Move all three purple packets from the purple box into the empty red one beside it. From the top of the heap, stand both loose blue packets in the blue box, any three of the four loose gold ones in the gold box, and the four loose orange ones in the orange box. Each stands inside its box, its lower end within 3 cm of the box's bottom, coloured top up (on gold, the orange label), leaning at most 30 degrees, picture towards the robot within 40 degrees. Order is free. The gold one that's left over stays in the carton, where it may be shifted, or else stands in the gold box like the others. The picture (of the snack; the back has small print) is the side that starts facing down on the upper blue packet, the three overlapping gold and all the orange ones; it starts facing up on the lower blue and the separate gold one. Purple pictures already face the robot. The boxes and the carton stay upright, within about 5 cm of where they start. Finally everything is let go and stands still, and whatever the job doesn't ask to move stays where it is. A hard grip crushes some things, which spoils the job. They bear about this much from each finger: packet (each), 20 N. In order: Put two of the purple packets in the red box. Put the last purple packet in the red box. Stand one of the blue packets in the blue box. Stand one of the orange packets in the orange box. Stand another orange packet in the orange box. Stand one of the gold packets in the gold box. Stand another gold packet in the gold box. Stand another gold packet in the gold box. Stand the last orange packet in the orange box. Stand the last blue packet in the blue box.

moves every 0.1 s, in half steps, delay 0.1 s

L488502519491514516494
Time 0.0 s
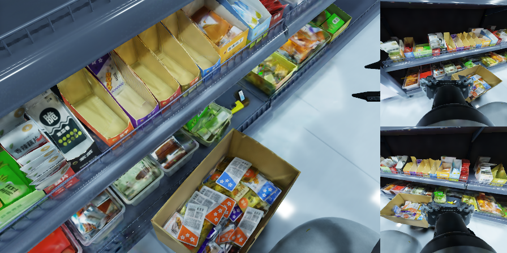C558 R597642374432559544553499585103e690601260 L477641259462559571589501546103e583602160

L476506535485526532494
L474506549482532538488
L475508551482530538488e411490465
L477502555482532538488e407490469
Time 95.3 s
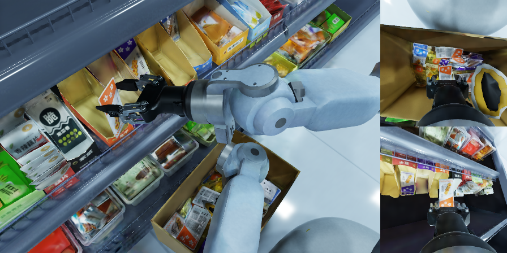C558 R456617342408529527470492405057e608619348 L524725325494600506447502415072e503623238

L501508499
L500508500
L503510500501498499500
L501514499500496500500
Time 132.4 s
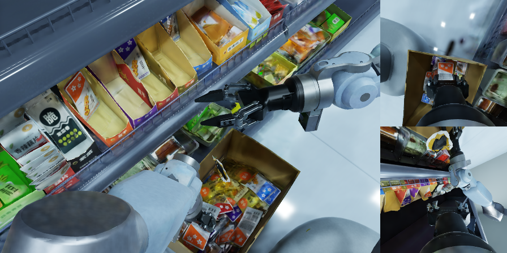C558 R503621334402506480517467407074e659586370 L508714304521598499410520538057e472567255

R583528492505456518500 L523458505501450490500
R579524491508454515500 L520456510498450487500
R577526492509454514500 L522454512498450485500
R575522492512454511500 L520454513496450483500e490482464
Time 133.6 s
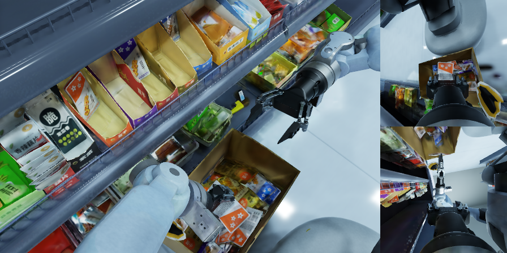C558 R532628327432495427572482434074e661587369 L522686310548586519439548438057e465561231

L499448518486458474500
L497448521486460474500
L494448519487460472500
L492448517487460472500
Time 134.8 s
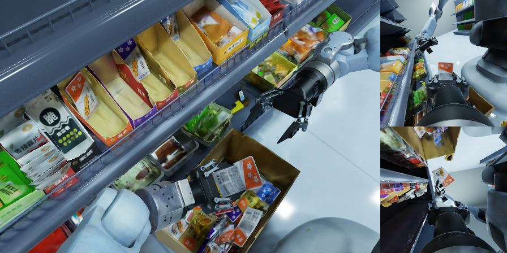C558 R532628327432495427572482434074e662588368 L526655318574549546538526411057e466561212

L496460502485472460500e510524463
L496462502484474458500e511528461
L499462501484476455500
L501464501487478455500
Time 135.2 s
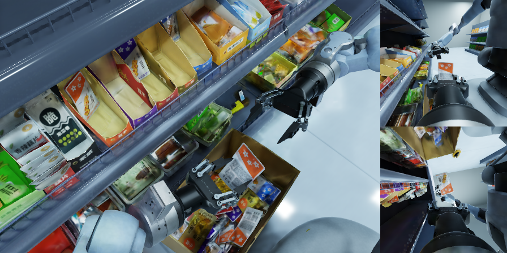C558 R532628327432495427573482434074e662588368 L527646319577531556559500419057e467564206

L496466499485478457500
L496484496490488475500
L497496497497498494500e505510488
L496498502e504508493
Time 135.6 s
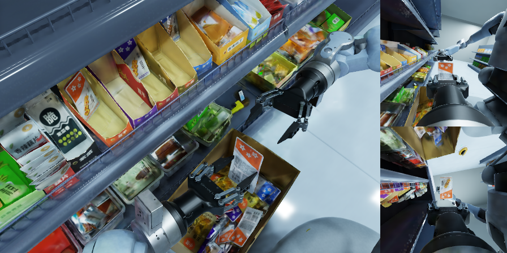C558 R532628327432495427573482434074e662588368 L527641319576517563565479427057e468567203

L493498502
L494500500
L494500500
L496500499
L496500499
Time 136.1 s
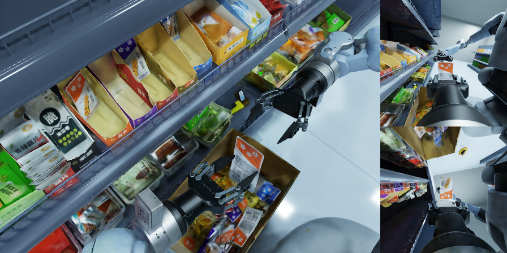C558 R532628327432495427573482434074e662588368 L527640319576517563565479427057e469568203

hold
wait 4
R489502485501502501500
R479504473503502503500
R483500474
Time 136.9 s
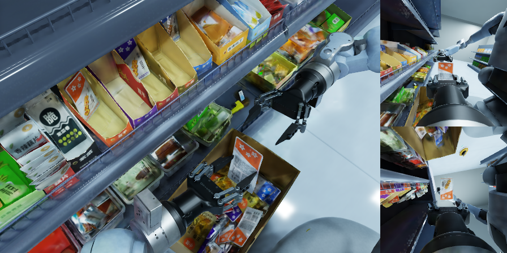C558 R530629326431496428572483433074e662589368 L527640319576518563565479427057e469568202

R486500479501500501500
R485502481
R485498478
R491498486
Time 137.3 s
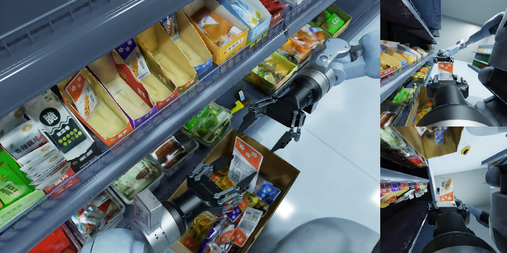C558 R527629322431496428572484432074e660590368 L527640319576518563565479427057e469568202

R492500490
R491500489
R492498488
R491498489e498512493
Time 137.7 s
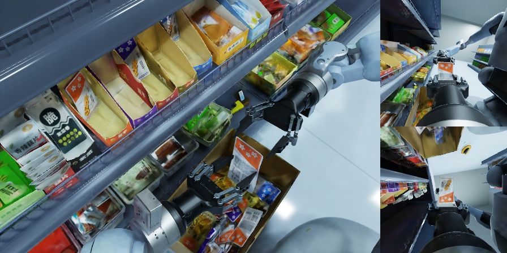C558 R525629320431496428572484432074e659592368 L527640319576518563565479427057e469568202

R491498489e498514493
R490496491
R496498496
hold
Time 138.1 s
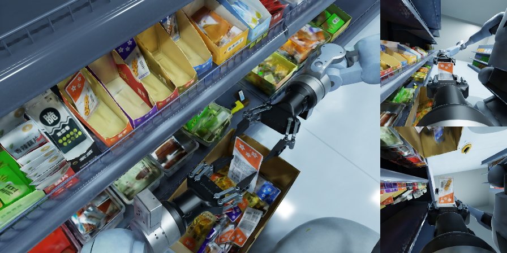C558 R524629318431496428572484433074e658593367 L527640319576518563565479427057e469568202

hold
hold
R500498500501500501494
R500500500501500501494
R499500501501500501488
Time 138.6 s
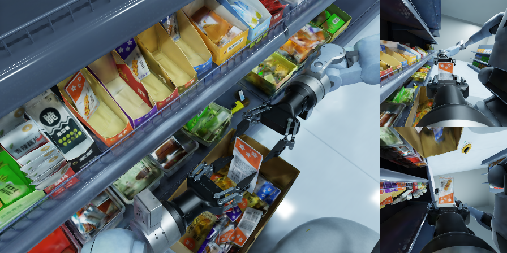C558 R524629317431496427572484433072e658593367 L527640319576518563565479427057e469568202

R499500501500500500488
R500498500500500500488
R500498500500500500490
R499500501500500500494
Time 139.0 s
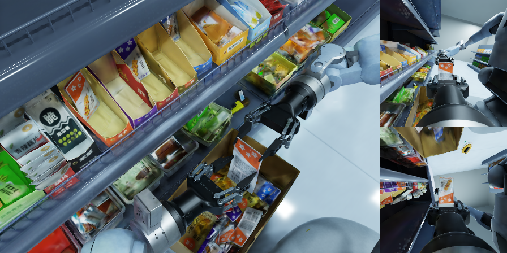C558 R524629317431496427572485433058e658593367 L527640319576518563565479427057e469568202

R500500500500500500495
hold
hold
R500500500500500500506
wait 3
R500500500500500500504 L500500500500500500514
L500500500500500500514
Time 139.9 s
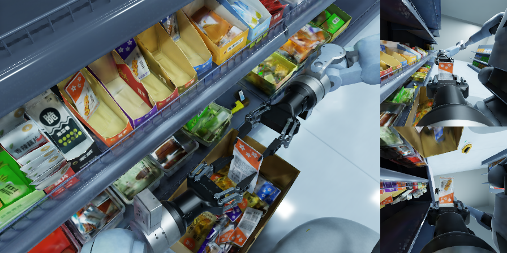C558 R524629318431496427572485433057e658593367 L527640319576518563565479427058e469568202

L500500500500500500511
hold
hold
hold
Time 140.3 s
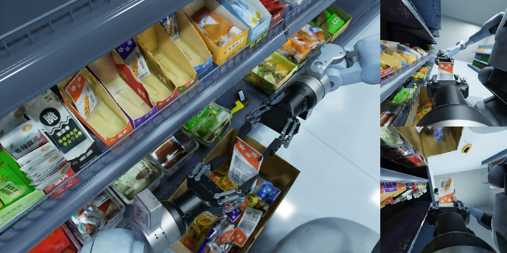C558 R524629318431496427572485433057e658593367 L527640319576518563565479427070e469567202

hold
L487498491
L474494479
L460492472
L460490472
L449508467502500507500
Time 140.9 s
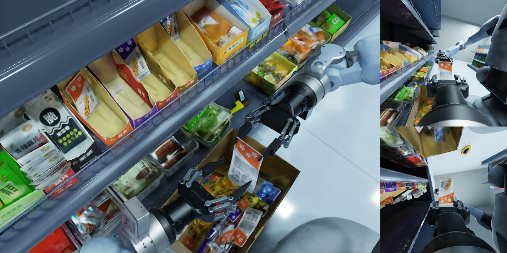C558 R524629318431496427572485433057e658593367 L522639314576518563565479427070e470566199

L439524463503500514500e510504471
R466472502497520492500 L438562476504500525500e508518485
R434444505494540483500 L446592488506502535500
R428422505491544483500 L459606501508502539500
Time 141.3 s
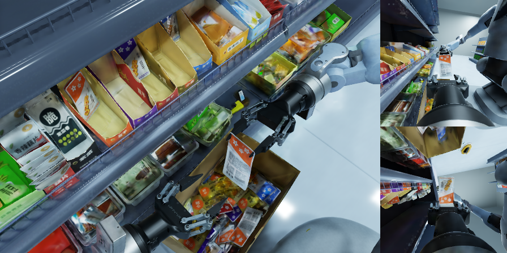C558 R518627320423499436563480425057e659592367 L510647308573527562567491426070e471567195

R428422510491542483500 L464606507509502541500
R425434529495542482500 L484608518509502543500e506544511
R420440541498540482500 L497608530512502546500e510552509
R413452545502538483500e445534504 L524592548513504542500
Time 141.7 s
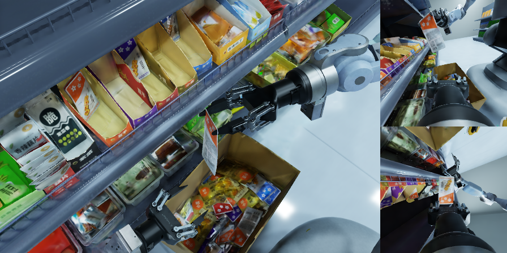C558 R502615327407509465531469410056e660591367 L503669311562545564564518425070e471573199

R407464545508536483500e421548501 L544584556510508539500
R400478542512536484500 L560572565509512535500
R396486537516536485500 L568568568506514532500
R391498528518536486500 L571566567504518531500e513558563
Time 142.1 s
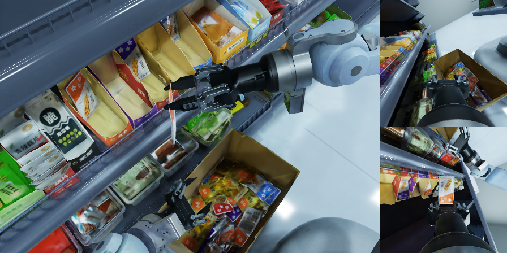C558 R483610337403524493501473404056e642599368 L509686323550558564551541424070e472582208

R391506522519536485500 L570564566501520531500e517560567
R389514515520536483500 L563566568500522530500
R387514514522538485500 L560568571500524530500
R432512506514522491500 L556574567496528531500
